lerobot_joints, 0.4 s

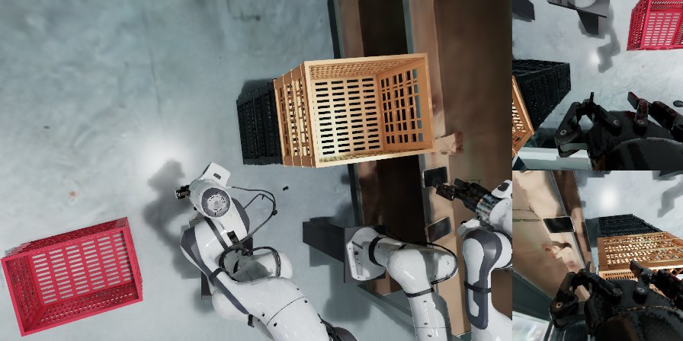R joints -5 -70 -6 -160 -1 110 -12, 286 -344 910, 35 3 -94, -4 100 2, 88. L joints 30 -37 -2 -170 -5 135 16, 281 442 699, 5 0 -100, -21 98 -1, 79. Camera 366 614 1901, -3 -30 -95, -1 -95 30
{"right_j1.pos": -5.3, "right_j2.pos": -69.9, "right_j3.pos": -5.5, "right_j4.pos": -159.7, "right_j5.pos": -1.2, "right_j6.pos": 110.1, "right_j7.pos": -11.7, "right_grip.pos": 100, "left_j1.pos": 29.6, "left_j2.pos": -37.0, "left_j3.pos": -2.4, "left_j4.pos": -169.6, "left_j5.pos": -4.6, "left_j6.pos": 135.2, "left_j7.pos": 16.5, "left_grip.pos": 90}

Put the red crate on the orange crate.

{"right_j1.pos": -5.3, "right_j2.pos": -69.9, "right_j3.pos": -5.5, "right_j4.pos": -159.7, "right_j5.pos": -1.2, "right_j6.pos": 110.1, "right_j7.pos": -11.7, "right_grip.pos": 100, "left_j1.pos": 36.4, "left_j2.pos": -28.2, "left_j3.pos": 0.5, "left_j4.pos": -170.3, "left_j5.pos": -2.5, "left_j6.pos": 145.7, "left_j7.pos": 14.7, "left_grip.pos": 91}
